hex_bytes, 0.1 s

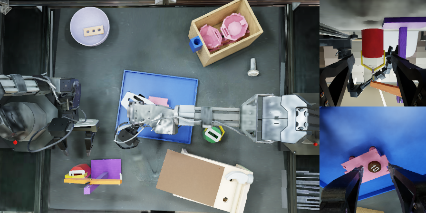R -54 807 53, 7 99 12, -83 -1 56, 38. L -286 776 -97, 0 30 -95, 100 0 0, 60. Camera 853, -3 100 7, 100 3 0

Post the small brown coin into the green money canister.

7FE8057FE8008008005BD800800800800800800000
